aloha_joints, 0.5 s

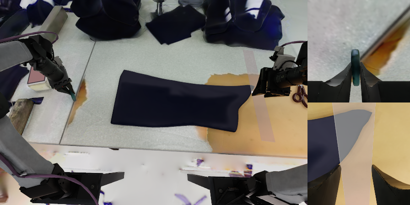R joints -22 105 75 -39 -8 -14, 363 -442 67, 37 -1 -93, -11 -99 -3, 49. L joints 16 122 91 -52 -2 -16, 382 412 27, 10 6 -99, 52 -85 0, 12. Camera 69 1 568, 43 2 -90, 3 -100 -1
[0.272, 2.131, 1.591, -0.915, -0.030, -0.271, 0.14, -0.385, 1.837, 1.312, -0.683, -0.137, -0.248, 0.57]

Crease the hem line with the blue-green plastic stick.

[0.194, 1.954, 1.448, -0.746, 0.053, -0.207, 0.00, -0.173, 1.717, 1.194, -0.639, -0.026, -0.041, 0.08]
